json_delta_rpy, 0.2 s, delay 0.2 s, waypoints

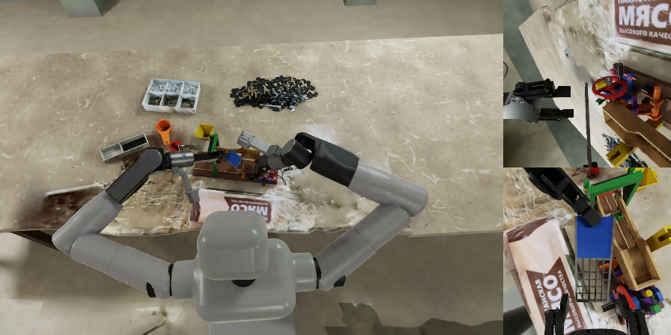R 383 -43 208, 27 47 -84, 86 -52 -1, 63. L 433 48 230, 30 -87 -40, 27 48 -83, 2. Camera -122 -22 1145, 48 -1 -88, -5 -100 -1

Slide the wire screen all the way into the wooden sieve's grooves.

{"right": {"position": {"x": -6.1, "y": -10.3, "z": 21.8}, "rotation": {"roll": 0.2, "pitch": -0.3, "yaw": 0.0}}, "left": {"position": {"x": 0.4, "y": 0.3, "z": 0.1}, "rotation": {"roll": -0.4, "pitch": 0.3, "yaw": 0.2}, "grip": 0.00}}
